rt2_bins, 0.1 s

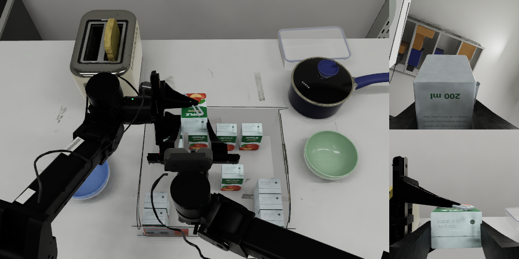R 349 14 273, 100 -2 -1, -2 -100 0, 50. L 387 14 263, -2 -100 0, 36 -1 93, 35. Camera -24 6 898, 50 1 -87, 0 -100 -1

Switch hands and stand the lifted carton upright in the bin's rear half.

0 128 128 128 128 128 128 141 128 128 128 128 128 128 170
